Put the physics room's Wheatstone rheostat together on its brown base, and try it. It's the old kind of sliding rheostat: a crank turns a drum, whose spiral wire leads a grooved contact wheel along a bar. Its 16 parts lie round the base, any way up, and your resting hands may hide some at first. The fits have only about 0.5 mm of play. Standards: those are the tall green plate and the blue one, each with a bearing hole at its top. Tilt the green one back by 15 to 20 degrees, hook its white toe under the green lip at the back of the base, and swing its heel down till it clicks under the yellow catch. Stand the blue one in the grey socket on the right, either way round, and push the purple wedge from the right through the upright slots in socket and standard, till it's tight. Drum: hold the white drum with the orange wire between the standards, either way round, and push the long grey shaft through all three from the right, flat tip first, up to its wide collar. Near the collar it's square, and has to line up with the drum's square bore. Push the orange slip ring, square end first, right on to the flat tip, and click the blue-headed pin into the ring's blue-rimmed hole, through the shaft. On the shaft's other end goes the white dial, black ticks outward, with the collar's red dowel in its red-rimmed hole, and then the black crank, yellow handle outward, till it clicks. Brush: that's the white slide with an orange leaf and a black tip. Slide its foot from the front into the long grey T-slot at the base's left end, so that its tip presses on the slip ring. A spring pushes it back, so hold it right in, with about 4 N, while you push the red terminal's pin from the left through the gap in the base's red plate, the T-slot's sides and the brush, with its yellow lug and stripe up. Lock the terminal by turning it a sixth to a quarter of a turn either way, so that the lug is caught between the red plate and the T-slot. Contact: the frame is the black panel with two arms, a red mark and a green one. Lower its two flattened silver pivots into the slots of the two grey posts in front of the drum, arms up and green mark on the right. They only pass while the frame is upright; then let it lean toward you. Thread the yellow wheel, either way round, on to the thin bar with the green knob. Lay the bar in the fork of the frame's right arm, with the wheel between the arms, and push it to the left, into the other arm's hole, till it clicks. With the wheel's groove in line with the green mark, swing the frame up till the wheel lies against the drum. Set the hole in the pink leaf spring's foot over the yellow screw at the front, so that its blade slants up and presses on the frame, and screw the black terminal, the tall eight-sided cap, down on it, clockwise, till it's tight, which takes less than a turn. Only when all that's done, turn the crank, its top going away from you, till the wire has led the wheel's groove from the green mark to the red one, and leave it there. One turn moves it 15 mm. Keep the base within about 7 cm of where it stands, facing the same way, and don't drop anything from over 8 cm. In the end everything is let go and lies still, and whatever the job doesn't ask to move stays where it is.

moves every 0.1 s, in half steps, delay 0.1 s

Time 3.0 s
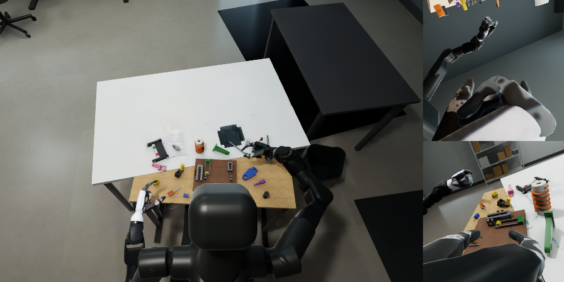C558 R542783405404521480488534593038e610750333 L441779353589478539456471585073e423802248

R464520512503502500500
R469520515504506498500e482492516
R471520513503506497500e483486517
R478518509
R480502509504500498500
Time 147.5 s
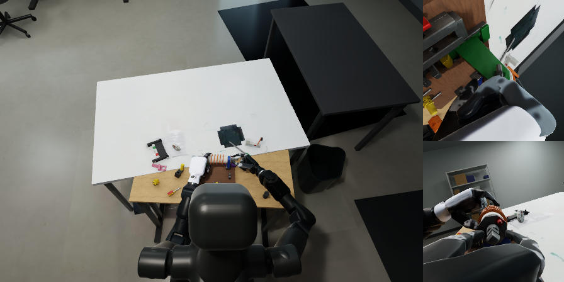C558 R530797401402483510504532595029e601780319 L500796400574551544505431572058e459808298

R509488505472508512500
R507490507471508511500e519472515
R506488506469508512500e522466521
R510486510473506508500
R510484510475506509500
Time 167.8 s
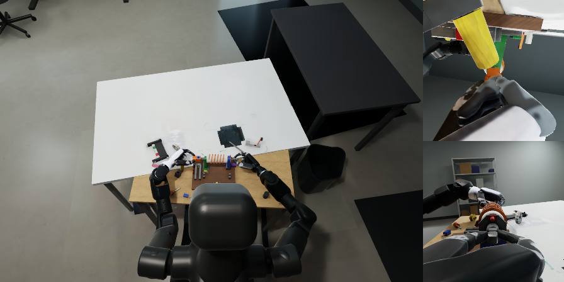C558 R531796402401489504503507600011e601779319 L478794403600499500500509600028e451798318

L500500500500500500490
L500500500
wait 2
L503500500508500500490
L507500498520500500490
L510502498518500498490
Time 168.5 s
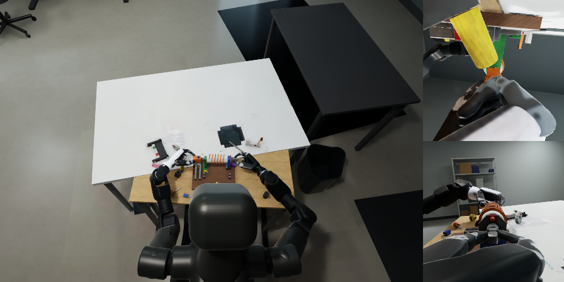C558 R531796402401489504503507600011e601779319 L478794403600500500500505600028e453798318

L511506497511500497490
L511504497501500499490
L511502500494500500490
L511500503484500499490
L511500503477500501490
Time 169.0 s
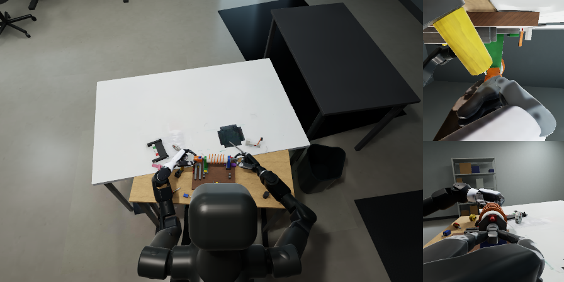C558 R531796402401489504503507600011e601779319 L480794403600499500500501600028e454799316

L514500502476500502490
L514496502476502502490
L518494498483504500490e523486519
L522492494494504503490e531492511
L528490491507502498490
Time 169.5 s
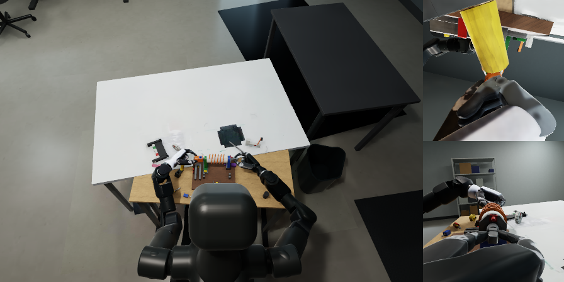C558 R531796402401489504503507600011e601779319 L481794403600501501499517598028e456797320

L528492488515504495490
L532498486524508495490
L534500488525508497490
L521502490514504497490
L524502492504506496490
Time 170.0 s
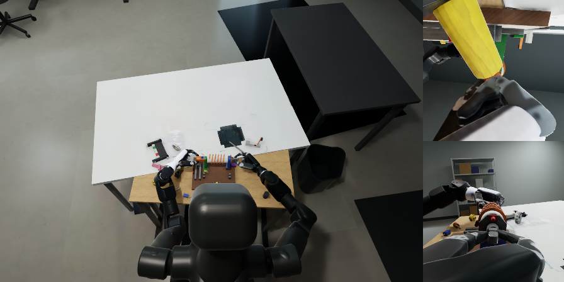C558 R532796402401489504503507600011e601779319 L483794403600501502498503600028e460799317

L527500495501506499490
L531500496501506499490
L500500500500500500490
L500500500
hold
L503500500
L504500498
L504500498
L503500500
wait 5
L503500500500500500527
L503500500500500500527
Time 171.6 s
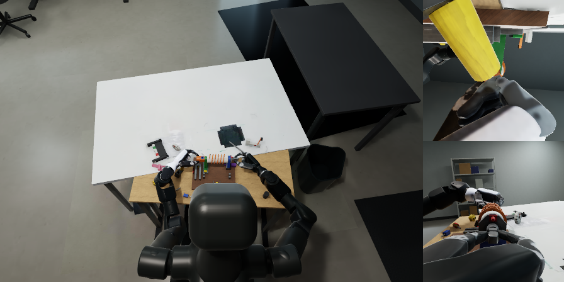C558 R532796402401488504503507600011e601779319 L483794403600501502498502600028e460799316

L503500500500500500517
L497498500501498499506
L494498500
L496498502
hold
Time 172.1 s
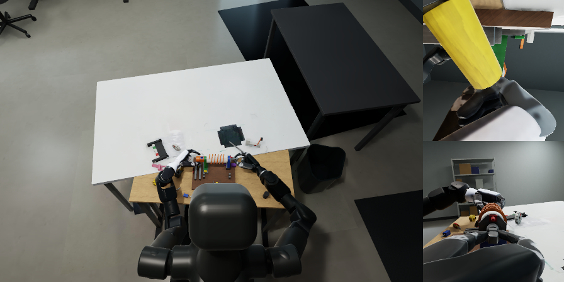C558 R531796402401488504503507600011e601780319 L485794402600500501499503600043e460799316

L476500496501500501500
L455500493
L446512470502504518485
L444522452504506534485
L455530440505508541493
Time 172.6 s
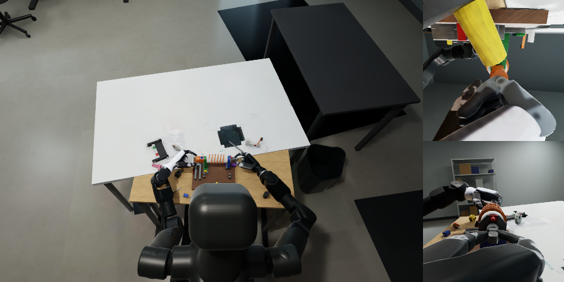C558 R531796402401488504503507600011e601780319 L479794399600506499501500600039e456800315

L466536437505510541500
L470538436504510542500e439520451
L472536434504510542500e434518448
L466538432505510544500
L464538433504508542500
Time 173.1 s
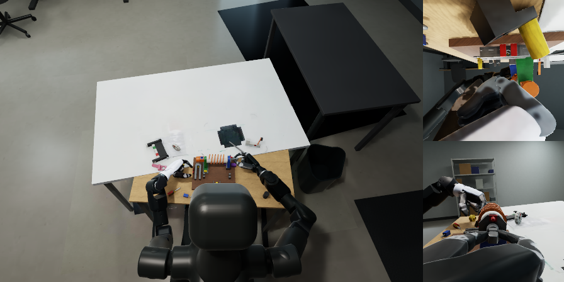C558 R531796402401488504503507600011e601780319 L473800385592539491511496599035e444804306

L470538433504510542500
L474534437504510540500e438504452
L481524457502506527500e443498465
L476522464499504524500
L477520467502504524500
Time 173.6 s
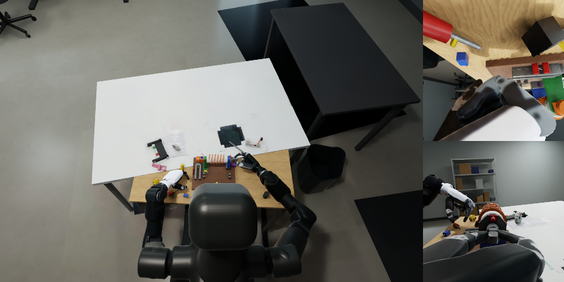C558 R531796402401488504503507600011e601780319 L469806373576564487520496598035e434806296

L485516466502506521500
L487516471500504517500
L490512482500502511500e473496485
L491510483500502508500e474494486
L490510485500502511500
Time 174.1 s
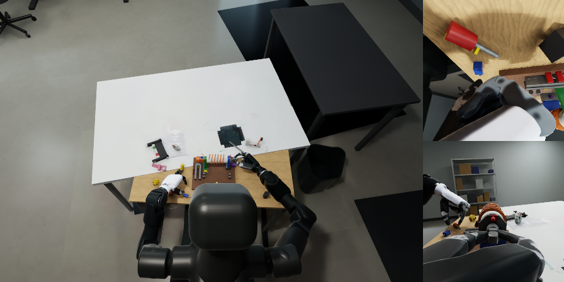C558 R531796402401488504503507600011e601780319 L466809367566573485524498597035e429805293

L490510485500500511500
L494510483502502510500
L494510483500502508500
L494510486499502507500
L494508492
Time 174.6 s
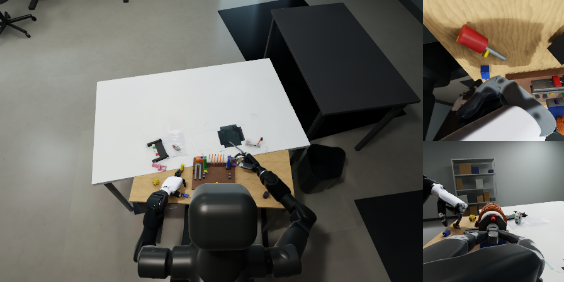C558 R531796402401488504503507600011e601780319 L465810364561578486525498597035e427805290

L496506496
L497504497
L497502497
L497502497
L497502497
L497504497
hold
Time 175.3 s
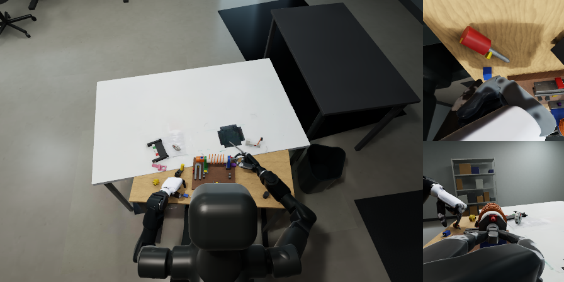C558 R531796402401488504503507600011e601780319 L465811363560578485525498597035e426805290

hold
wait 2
L503506494502500504500
L505512489502500507500
L510512484502502507500
L510512487
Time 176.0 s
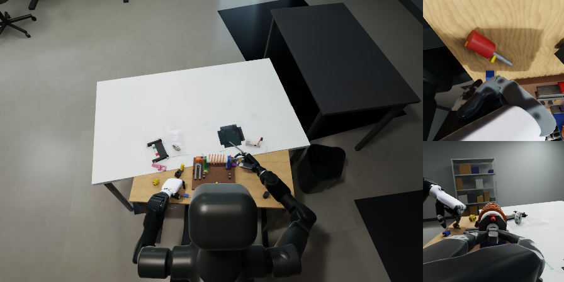C558 R531796402401488504503507600011e601780319 L464812362557581486525499597035e426805288

L511512491
L511512494
L511512497
L510510498
L507506498
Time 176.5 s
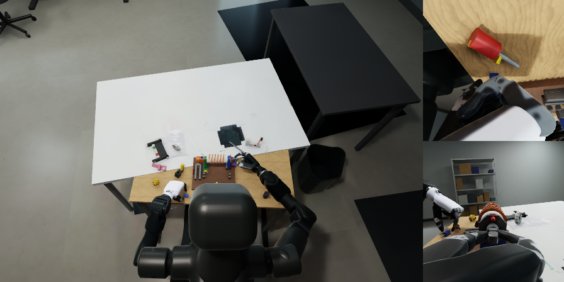C558 R531796402401488504503507600011e601780319 L466815360555582486526499597035e428806286

L504502501
hold
hold
L501504501
L501506501
L501508499
